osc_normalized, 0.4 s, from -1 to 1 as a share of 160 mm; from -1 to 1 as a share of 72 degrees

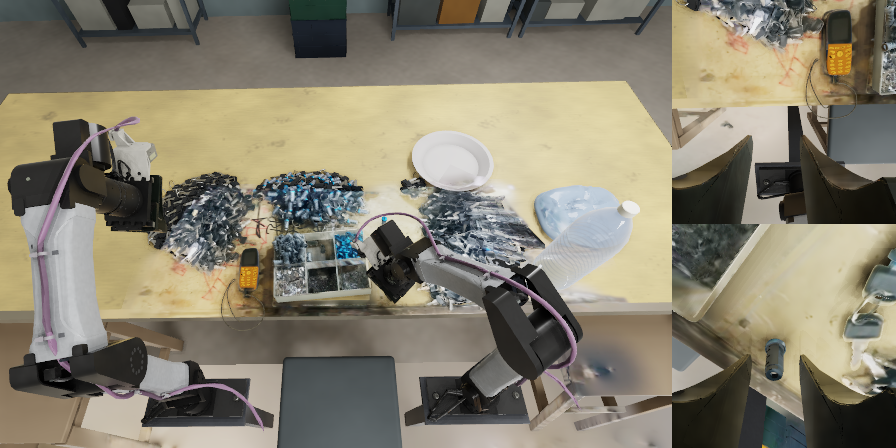R 244 -150 29, 19 18 -97, 71 -71 1, 35. L 277 350 316, 46 -1 -89, -3 -100 0, 35. Camera -86 -16 895, 53 1 -85, -1 -100 -2

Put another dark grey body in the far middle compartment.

[-0.002, 0.008, -0.002, -0.007, 0.003, 0.000, 0.90, 0.000, 0.000, 0.000, 0.000, 0.000, 0.000, 0.19]
